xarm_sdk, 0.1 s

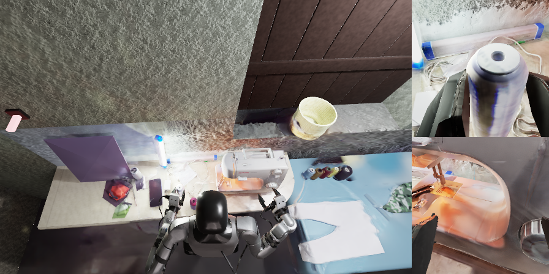R 170 -280 205, 89 38 -26, 38 -92 -4, 80. L 200 169 147, 95 -19 -25, -19 -98 -1, 41. Camera -91 40 1217, 50 -1 -86, 0 -100 1
right.set_servo_cartesian([170.3, -280.5, 205.1, -172.1, -74.6, 14.7])
right.set_gripper_position(850)
left.set_servo_cartesian([199.9, 169.2, 146.9, -178.4, -75.6, -12.8])
left.set_gripper_position(439)

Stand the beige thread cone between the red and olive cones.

right.set_servo_cartesian([170.3, -280.4, 205.1, -172.1, -74.7, 14.8])
left.set_servo_cartesian([167.6, 154.8, 145.1, -180.3, -75.7, -13.6])
left.set_gripper_position(0)
